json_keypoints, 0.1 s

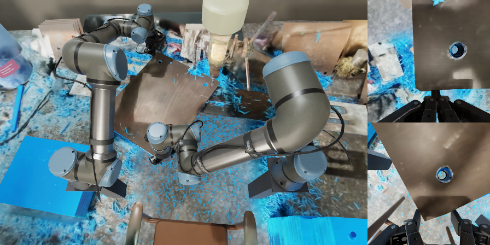R 71 98 17, 0 0 -100, 54 -84 0, 56. L 746 208 20, 0 1 -100, -85 52 1, 1. Camera -228 -15 1005, 45 2 -89, 1 -100 -2
{"right": {"points": [70.7, 98.4, 137.3, 50.5, 129.8, 17.2, 91.3, 66.1, 17.5]}, "left": {"points": [746.4, 207.7, 140.2, 737.4, 213.8, 20.2, 754.9, 203.0, 20.1]}}

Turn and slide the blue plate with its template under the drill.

{"right": {"points": [70.6, 98.6, 136.4, 51.2, 130.1, 16.3, 90.5, 66.3, 16.6]}, "left": {"points": [745.8, 195.6, 138.2, 737.0, 201.7, 18.2, 753.8, 190.9, 18.1]}}
